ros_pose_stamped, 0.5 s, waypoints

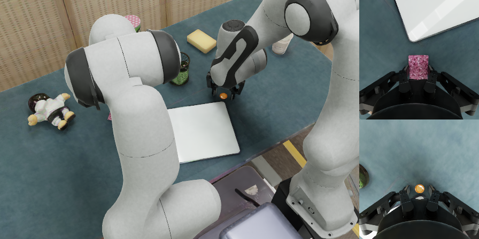R 455 -181 16, 0 0 -100, -67 -74 0, 56. L 531 190 17, -2 1 -100, -83 56 2, 51. Camera -293 346 1121, 52 -24 -82, -42 -91 0
right_pose: {position: {x: 0.4545, y: -0.1811, z: 0.0162}, orientation: {x: 0.933, y: -0.360, z: 0.000, w: 0.000}}
right_gripper: {position: 0.0561}
left_pose: {position: {x: 0.5313, y: 0.1898, z: 0.0165}, orientation: {x: 0.471, y: -0.882, z: -0.009, w: 0.004}}
left_gripper: {position: 0.0509}

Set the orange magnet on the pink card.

right_gripper: {position: 0.0560}
left_pose: {position: {x: 0.5330, y: 0.1880, z: 0.0391}, orientation: {x: 0.471, y: -0.882, z: -0.008, w: 0.003}}
left_gripper: {position: 0.0109}
